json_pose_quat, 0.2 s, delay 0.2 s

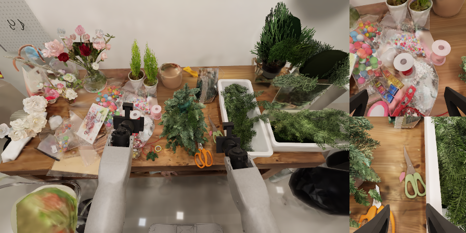R 521 -166 196, 74 -1 -67, 4 -100 6, 43. L 606 276 241, 81 6 -59, -2 -99 -13, 89. Base. Head 0 57. Camera 159 58 949, 54 1 -84, 0 -100 -1
{"right": {"position": [0.521, -0.166, 0.196], "rotation": [0.019, 0.913, 0.031, 0.407], "gripper": 0.043}, "left": {"position": [0.606, 0.276, 0.241], "rotation": [0.054, -0.890, 0.040, -0.450], "gripper": 0.089}, "base": [0.000, 0.000, 0.000], "head": [0.000, 1.003]}

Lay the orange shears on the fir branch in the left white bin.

{"right": {"position": [0.483, -0.114, 0.138], "rotation": [-0.011, 0.925, 0.024, 0.379], "gripper": 0.044}, "left": {"rotation": [0.054, -0.890, 0.040, -0.451], "gripper": 0.090}}
